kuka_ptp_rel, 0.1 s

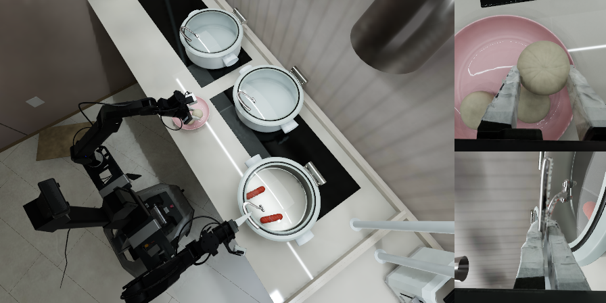R joints -5 100 -36 -60 -1 90, 444 -371 179, 99 -10 -8, -8 0 -100, 8. L joints -21 139 -128 37 5 -6, 551 147 73, 64 -13 -76, -21 -98 -1, 42. Camera 371 -336 1009, 19 24 -95, 79 -61 0

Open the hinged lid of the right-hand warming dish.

R: PTP_REL {A1 -0.01, A2 -0.55, A3 -1.67, A4 3.97, A5 0.06, A6 -0.18}
R: GRIP(0.0)
L: PTP_REL {A1 -0.47, A2 -0.03, A3 -0.15, A4 0.18, A5 -0.69, A6 0.29}
L: GRIP(35.4)
